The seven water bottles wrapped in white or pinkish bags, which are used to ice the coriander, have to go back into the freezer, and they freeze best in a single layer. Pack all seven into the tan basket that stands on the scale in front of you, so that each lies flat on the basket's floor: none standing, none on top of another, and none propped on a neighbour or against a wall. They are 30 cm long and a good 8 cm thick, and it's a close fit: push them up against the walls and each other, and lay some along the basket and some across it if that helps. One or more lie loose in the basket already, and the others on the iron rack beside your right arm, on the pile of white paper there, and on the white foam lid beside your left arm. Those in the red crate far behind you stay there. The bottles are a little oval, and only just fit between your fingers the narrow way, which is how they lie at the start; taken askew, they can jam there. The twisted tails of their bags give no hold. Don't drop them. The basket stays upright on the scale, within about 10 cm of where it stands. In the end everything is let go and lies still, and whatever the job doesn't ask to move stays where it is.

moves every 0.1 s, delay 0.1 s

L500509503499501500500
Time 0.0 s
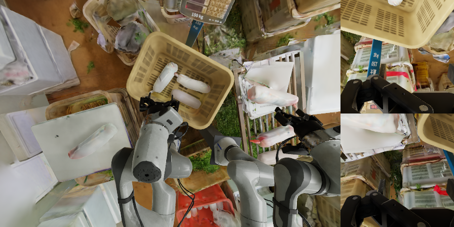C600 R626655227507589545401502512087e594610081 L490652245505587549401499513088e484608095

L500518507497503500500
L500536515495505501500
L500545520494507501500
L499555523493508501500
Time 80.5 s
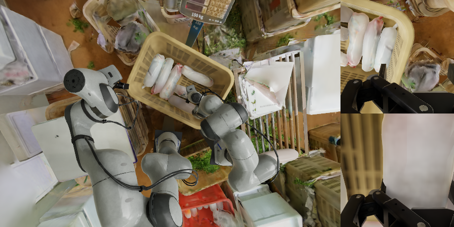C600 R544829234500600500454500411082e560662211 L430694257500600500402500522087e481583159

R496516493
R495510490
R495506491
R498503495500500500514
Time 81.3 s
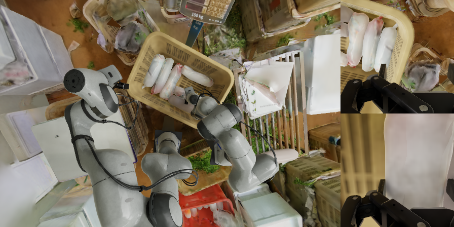C600 R542833231500600500454500411087e558666210 L430694257500600500402500522087e481583159

R501503497
R500502498
hold
hold
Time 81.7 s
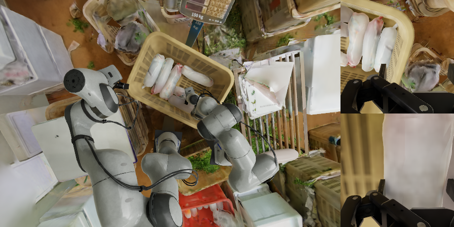C600 R542834230500600500454500411087e558664209 L430694257500600500402500522087e481583159

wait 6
R500491500
R500481500
R500465499
R501456499
R503444499
R504436499
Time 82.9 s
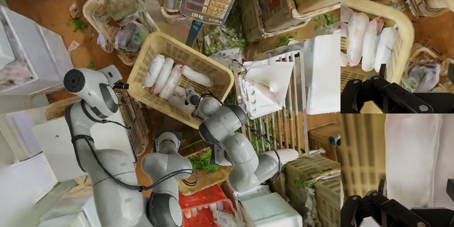C600 R541817230500600500454500411087e559649208 L430694257500600500402500522087e481583159

R506428498
R506428498
R507429498
R508430498499501500500
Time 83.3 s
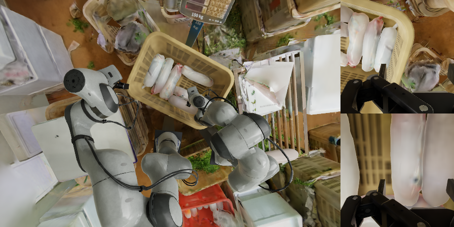C600 R542788231500600501453500411087e568623202 L430694257500600500402500522087e481583159

R513430497499503500500
R517430497499504500500
R525433497499506500500
R530436495499509500500
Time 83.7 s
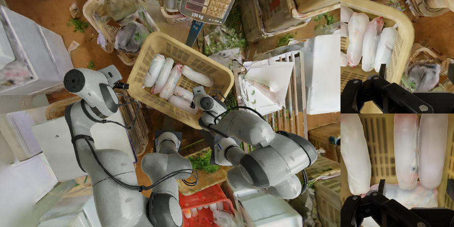C600 R548760231500600500447500415087e585600187 L430694257500600500402500522087e481583159

R539442494499513500500
R544445493499515499500
R552452492499518499500
R555458492499520500500
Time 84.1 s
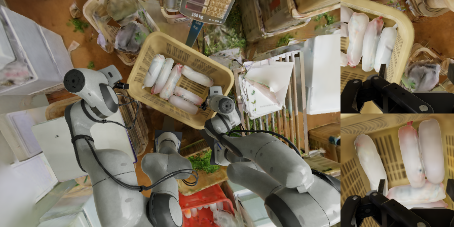C600 R566737229501600499428500431087e595586162 L430694257500600500402500522087e481583159

R561467492500522500500
R564473493500524500500
R567479492499525499500
R567482492499525500500
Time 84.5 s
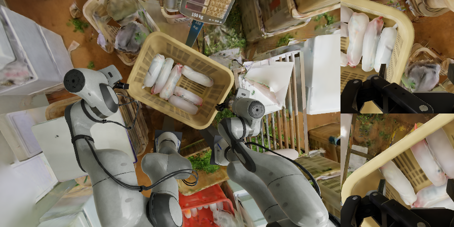C600 R592725226499600498408499461087e596582140 L430694257500600500402500522087e481583159

R568484490499525499500
R568484487499525499500
R566484482499526499500
R565485479499526499500
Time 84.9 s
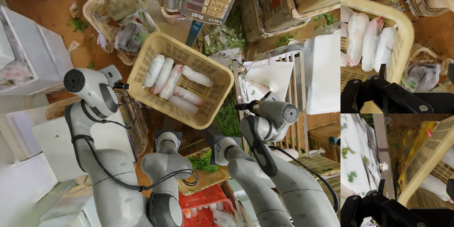C600 R619718221498600497400498500087e595583131 L430694257500600500402500522087e481583159

R564487474499525499500
R562487471499525499500
R560487466499524500500
R558488463499523500500
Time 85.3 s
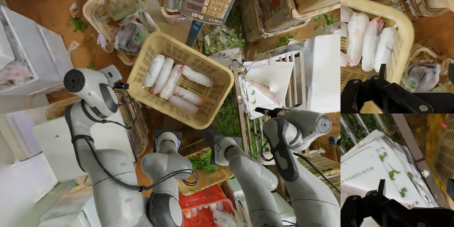C600 R645712209497600497408499538087e592584126 L430694257500600500402500522087e481583159

R555490458499523500500
R552491455499523500500
R548492450499521500500
R546493448499520500500
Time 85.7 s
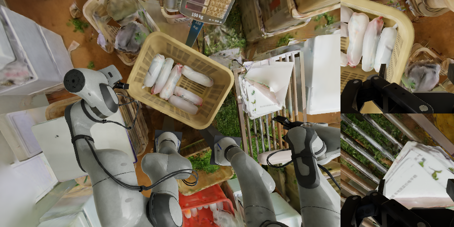C600 R668708191495600498426498568087e590585126 L430694257500600500402500522087e481583159

R542494445499519500500
R540495444499518500500
R535498441499517501500
R533499439499517501500
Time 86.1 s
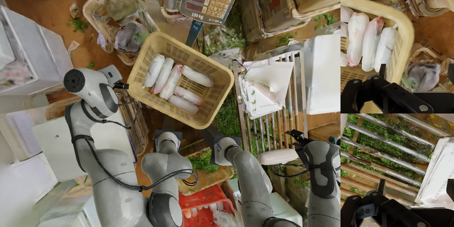C600 R684706167494600499449498586087e590584127 L430694257500600500402500522087e481583159

R531499438499516501500
R531498439499515500500
R530499439499514501500
R530499439500514501500
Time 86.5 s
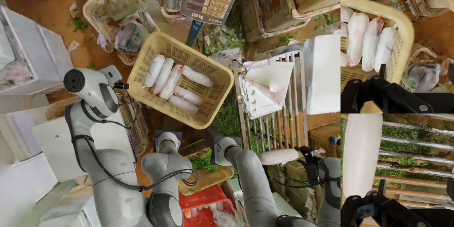C600 R696705140493600499471499596087e596583129 L430694257500600500402500522087e481583159

R527499445500513501500
R524499452500512500500
R516500468500508500500
R511500477500505501500
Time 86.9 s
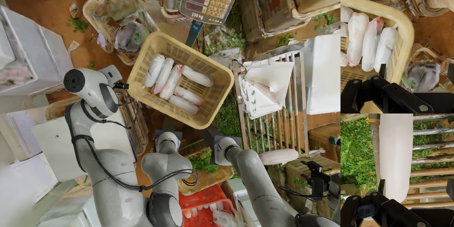C600 R706705120493600500489499599087e605583131 L430694257500600500402500522087e481583159

R504500491
R500500497
R497501501
R498501500
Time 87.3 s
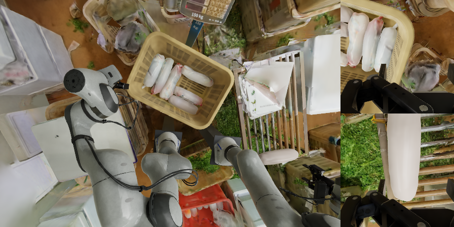C600 R707705117492600500491499600087e608583132 L430694257500600500402500522087e481583159

hold
hold
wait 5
R499509500
R499519499
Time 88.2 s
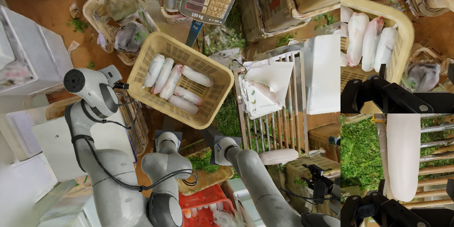C600 R707706117492600501491499600087e610583132 L430694257500600500402500522087e481583159

R499538499
R500549499
R499559499500499499500
R499561498
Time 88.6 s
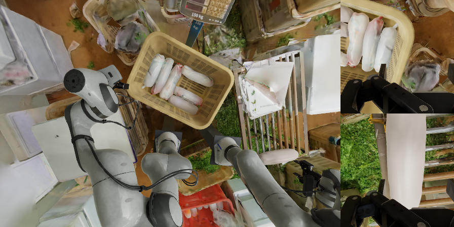C600 R706724117492600500490499599087e621585137 L430694257500600500402500522087e481583159

R499555499
R500547500
R501532503
R501523500
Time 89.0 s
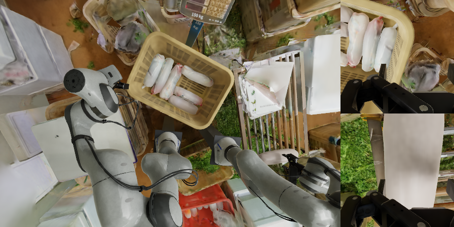C600 R704745116492600500490499599087e639590144 L430694257500600500402500522087e481583159

R501516500
R501516501
R501515501
R501514501
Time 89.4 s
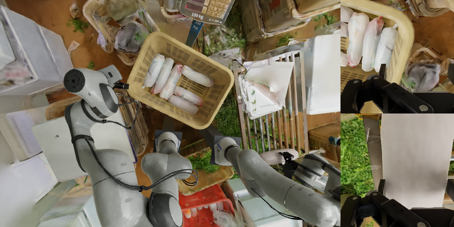C600 R704751116493600500490499599087e645594146 L430694257500600500402500522087e481583159

R501508500500499500460
R501504501500499500460
R501500501501500500460
R501499502501501500460
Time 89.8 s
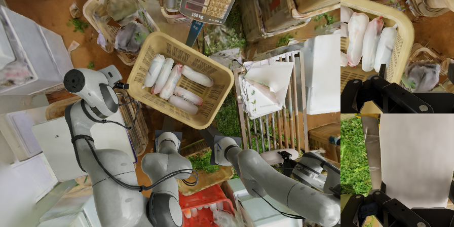C600 R704753117493600500489499599082e647595146 L430694257500600500402500522087e481583159

R501499502500500500460
R501499502500500501460
R501499502
R501499502
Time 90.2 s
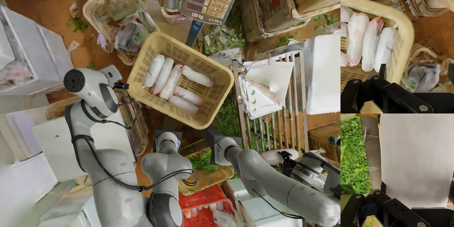C600 R704752117492600501490499599082e647595146 L430694257500600500402500522087e481583159

hold
hold
hold
hold
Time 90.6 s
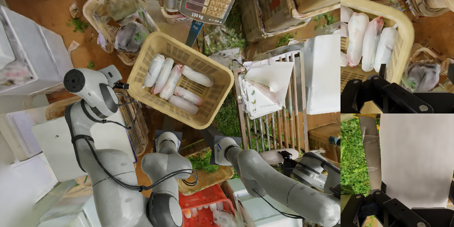C600 R704752117492600501489498599082e647595146 L430694257500600500402500522087e481583159

hold
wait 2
R500489500
R500479500
R499458501
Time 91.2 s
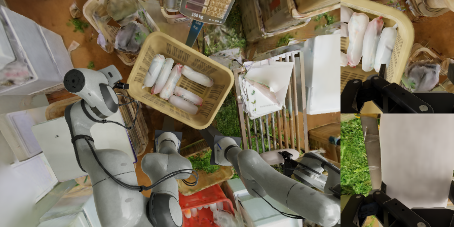C600 R705749117492600500489499599082e642592144 L430694257500600500402500522087e481583159

R497446502
R489441515500495500490
R481443528500490500490
R470466546500486499490
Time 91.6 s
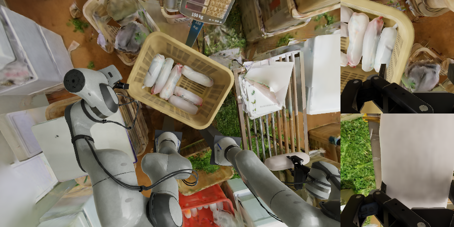C600 R702726123492600500482498598082e621585136 L430694257500600500402500522087e481583159

R466485554500483499490
R464502560500481499490
R467503561500481499490
R468501558500482499490
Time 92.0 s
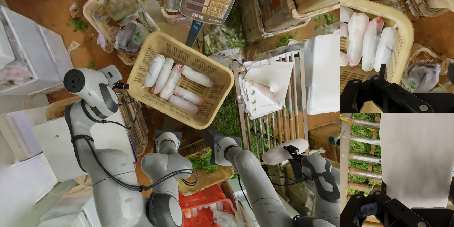C600 R687723147493600499455498589082e603583128 L430694257500600500402500522087e481583159

R466501558500482499490
R466502559500481499490
R466502560501481499490
R465502560501482500490
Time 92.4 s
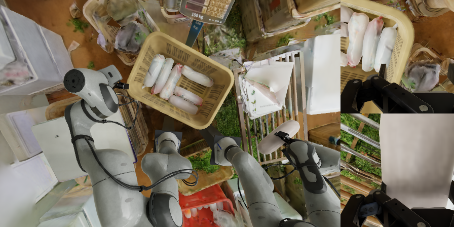C600 R673724172495600496431499572082e600583127 L430694257500600500402500522087e481583159

R465502560501482500490
R463502558501481499490
R461504557501481499490
R458503554501482500490
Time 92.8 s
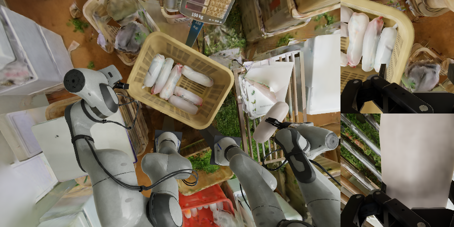C600 R658725197497600496413499549082e603583132 L430694257500600500402500522087e481583159

R456503553500482500490
R453503550500482500490
R450503548501482500490
R447503545501483501490
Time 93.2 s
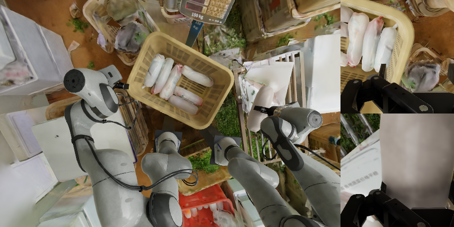C600 R638727218498600495403500523082e606582141 L430694257500600500402500522087e481583159

R446503542501483501490
R443504538501483500490
R441503536501483500490
R438503532501484500490
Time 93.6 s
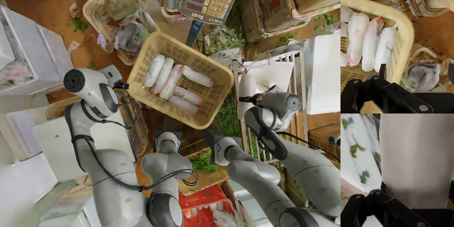C600 R615728234500600496400500496082e604583152 L430694257500600500402500522087e481583159

R438503530500485501490
R437504525500485501490
R436503523500485501490
R435504521501485500490
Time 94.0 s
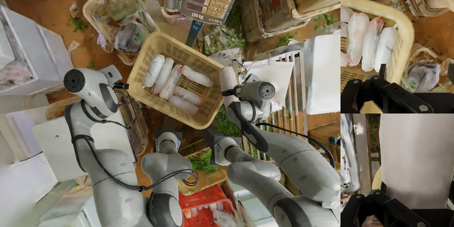C600 R588729246500600497404499473082e600585163 L430694257500600500402500522087e481583159

R434507519501486500490
R437518517500484500490
R439526517500481501490
R449541515501479501490
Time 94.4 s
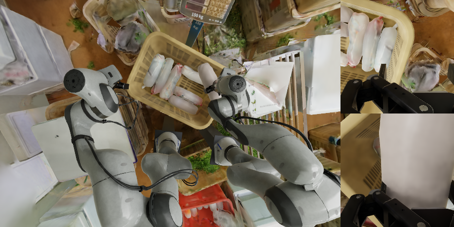C600 R562736253501600497414499449082e593591177 L430694257500600500402500522087e481583159

R457551512501479501490
R475562505501480501490
R485565503501481501490
R499567499501483501490
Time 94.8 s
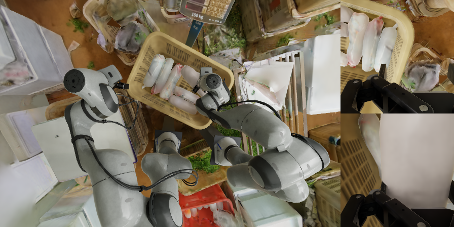C600 R550761256501600498433499425082e587606196 L430694257500600500402500522087e481583159

R504566496501485501490
R508559496501487501490
R508552496501488501490
R504535498501492501490
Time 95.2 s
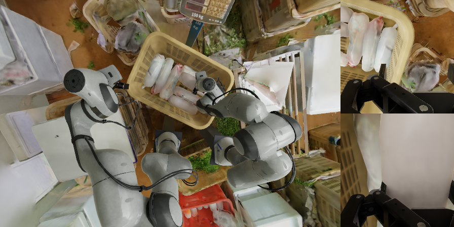C600 R553787253501600499450499413082e582622209 L430694257500600500402500522087e481583159

R502524499501495501490
R499508500
hold
R497498500
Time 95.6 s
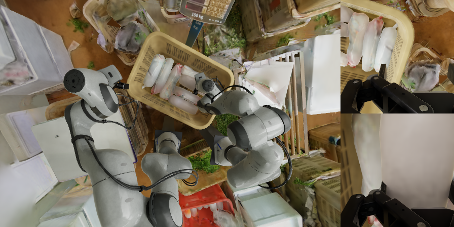C600 R554793253500600499454500411082e581629212 L430694257500600500402500522087e481583159

R498499499
R499499498
R499499499
R499499499
hold
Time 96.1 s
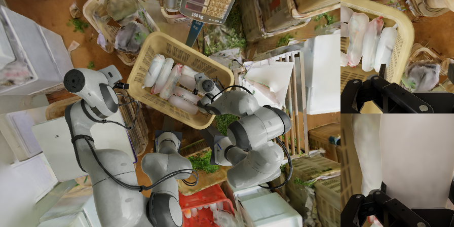C600 R554793253500600500454499411082e580630213 L430694257500600500402500522087e481583159

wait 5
R500509500
R499518500
R499537500
R499548501
R499554501
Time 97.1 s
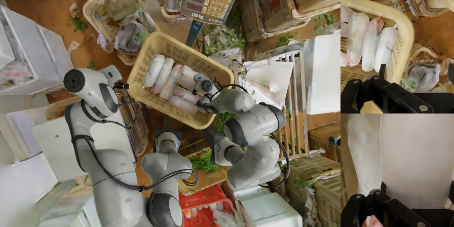C600 R554805252499600499454499411082e579639215 L430694257500600500402500522087e481583159

R498553502
R499542503
R500533503
R500523502
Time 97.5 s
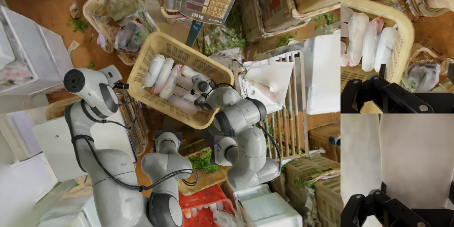C600 R553823252499600499454499411082e576656218 L430694257500600500402500522087e481583159

R500521502
R500522501
R501523501
R501521501
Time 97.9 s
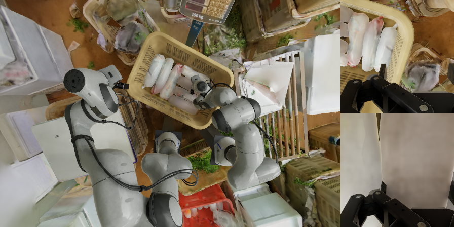C600 R553831252499600499454499411082e575664219 L430694257500600500402500522087e481583159

R500518501
R500510501500500499514
R500504500500500499506
R501501500500500499506
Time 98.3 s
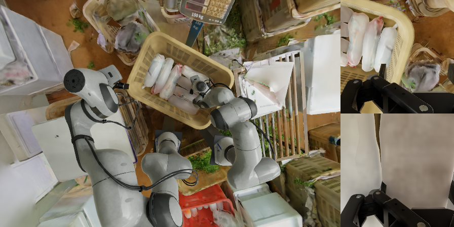C600 R553835252500600499454499411084e575669218 L430694257500600500402500522087e481583159

hold
R502503497
R502503498
R501503499
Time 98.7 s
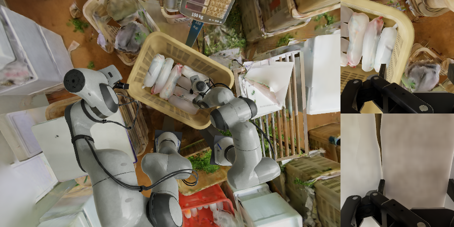C600 R553835252500600499454499411087e575669218 L430694257500600500402500522087e481583159

R501502500
hold
hold
hold
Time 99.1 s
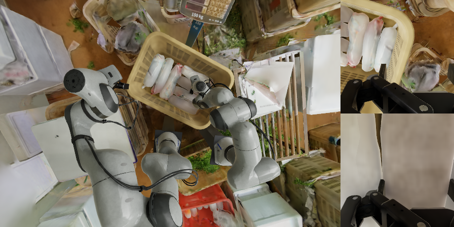C600 R553835252500600499454500411087e575668218 L430694257500600500402500522087e481583159

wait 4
R500490500
R500480500
R500466499
R501460498
R501448497
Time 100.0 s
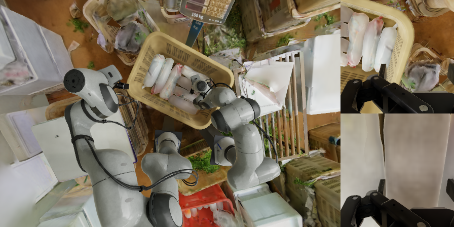C600 R553824252500600500454500411087e575657218 L430694257500600500402500522087e481583159

R502438497
R502430494
R501430491
R501432488
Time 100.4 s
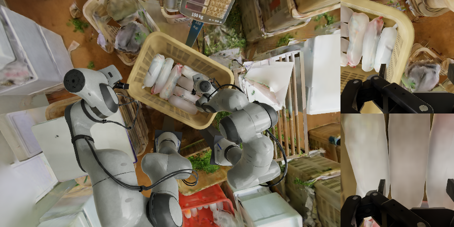C600 R553797252500600500454500411087e578633212 L430694257500600500402500522087e481583159

R501432487
R502431486
R502432486499501500500
R502432486
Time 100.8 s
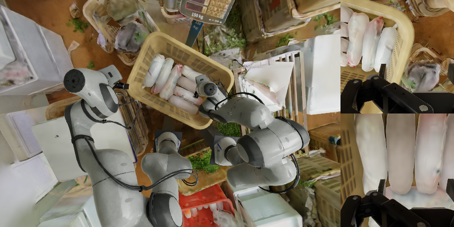C600 R553769247500600500453500412087e586609198 L430694257500600500402500522087e481583159

R501432485
R502432484
R504433483
R508435479499501500500
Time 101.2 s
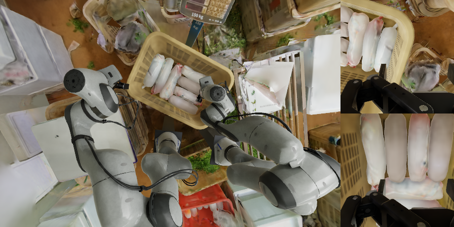C600 R553740242500600500452500412087e593591175 L430694257500600500402500522087e481583159

R510436474
R515440468499501500500
R518442466499502500500
R523461462499503501500
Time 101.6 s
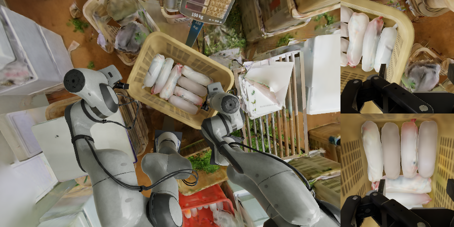C600 R558715231501600500449500414087e594583142 L430694257500600500402500522087e481583159

R525478459500503501500
R521496467
R514499477500501500500
R505500490
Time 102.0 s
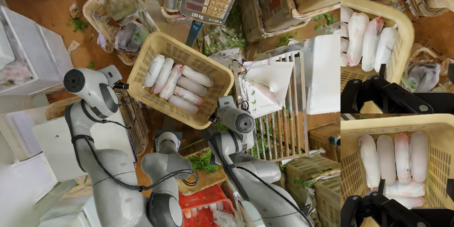C600 R566709218500600500446500416087e597585120 L430694257500600500402500522087e481583159

R502500497
hold
hold
hold
